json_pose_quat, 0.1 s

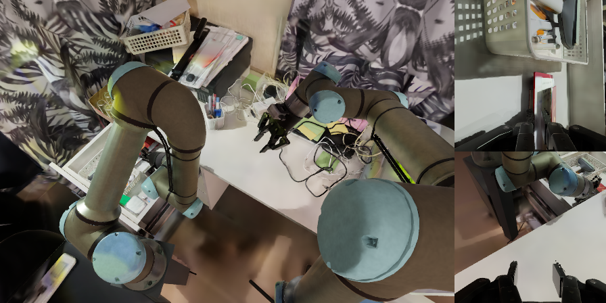R 445 3 157, -35 46 -82, 80 60 0, 46. L 423 512 -106, 25 79 -56, 23 51 83, 12. Camera -10 20 873, 49 11 -87, 22 -98 0
{"right": {"position": [0.445, 0.003, 0.157], "rotation": [0.271, -0.427, -0.852, -0.134], "gripper": 0.046}, "left": {"position": [0.423, 0.512, -0.106], "rotation": [0.055, 0.164, 0.869, 0.465], "gripper": 0.012}}

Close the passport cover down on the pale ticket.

{"right": {"rotation": [0.270, -0.427, -0.852, -0.134]}, "left": {"position": [0.417, 0.494, -0.094], "rotation": [0.055, 0.163, 0.871, 0.461], "gripper": 0.020}}
